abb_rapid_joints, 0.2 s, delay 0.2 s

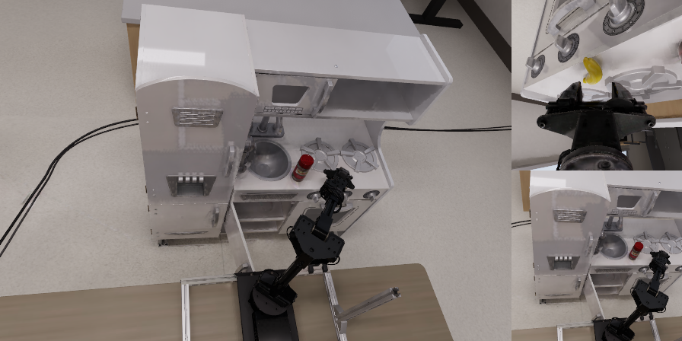R joints -39 1 25 -2 18 1, 305 -246 47, 56 -46 -69, 62 78 -1, 39. Camera -197 253 876, 52 -24 -82, -14 -97 20
MoveAbsJ [-38.7,1.2,24.6,-1.7,18.1,0.9], vmax, fine, tool0;
g_MoveTo 39.2;

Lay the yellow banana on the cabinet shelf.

MoveAbsJ [-39.0,6.2,24.6,-1.7,13.4,0.7], vmax, fine, tool0;
g_MoveTo 38.9;
